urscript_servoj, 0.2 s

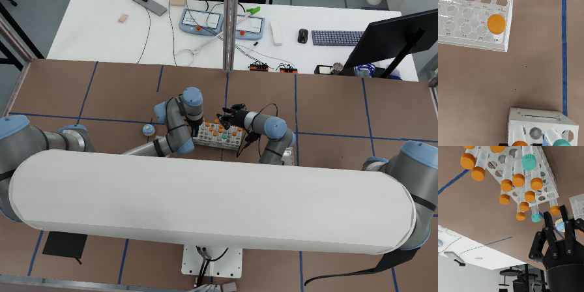R joints 33 -56 103 -40 92 203, 506 1 304, 49 68 -54, -81 58 0, 36. L joints -39 -135 -94 -82 -114 -151, 495 127 137, 3 3 -100, 100 -1 3, 29. Camera -151 -27 1394, 42 3 -91, 7 -100 0
servoj([0.5764, -0.9818, 1.7895, -0.7019, 1.6114, 3.5457]) # right
rq_move(150) # right
servoj([-0.6720, -2.3486, -1.6324, -1.4236, -1.9862, -2.6360]) # left
rq_move(171) # left

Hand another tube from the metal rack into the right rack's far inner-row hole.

servoj([-0.6689, -2.3450, -1.6236, -1.4359, -1.9842, -2.6402]) # left
